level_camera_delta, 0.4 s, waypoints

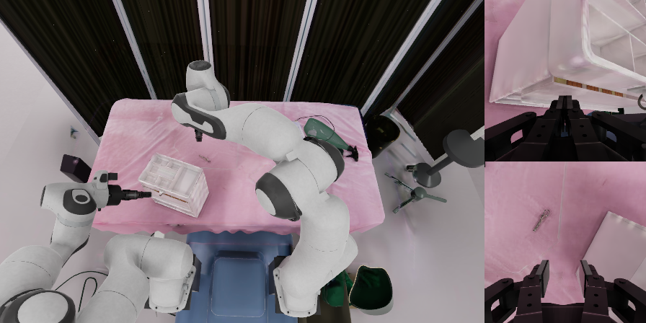R -155 887 604, -12 99 -11, 6 -11 -99, 32. L -355 971 373, 69 66 28, 72 -65 -25, 1. Camera 1159, 2 88 48, 100 -2 0

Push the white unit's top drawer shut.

R501535526500521494501 L502501512501499500499
